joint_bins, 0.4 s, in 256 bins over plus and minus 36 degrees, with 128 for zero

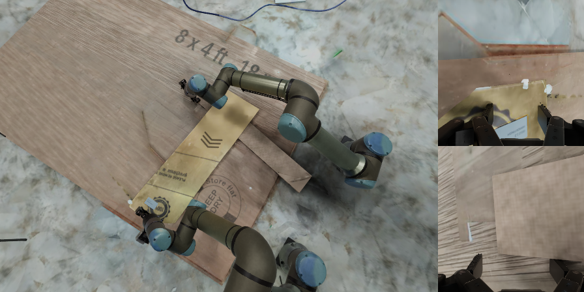R joints 97 -26 46 -134 -99 -71, 929 -99 21, 41 -10 -91, -88 22 -42, 87. L joints 100 -52 103 -175 -97 100, 709 534 31, 58 -2 -82, 82 -2 58, 61. Camera 413 340 1212, 16 -23 -96, -82 -57 0

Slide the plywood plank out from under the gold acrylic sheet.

127 128 129 128 128 129 254 128 128 128 128 128 128 179
